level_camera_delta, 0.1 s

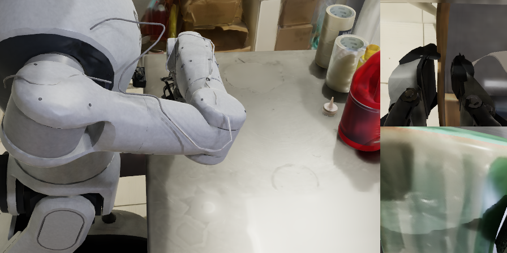R -6 844 961, -1 98 21, 100 0 5, 112. L -193 962 1122, 48 86 15, 15 9 -98, 10. Camera 874, 0 68 74, 100 0 0

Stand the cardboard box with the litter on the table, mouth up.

R502500499500500500494 L500500500500500500495
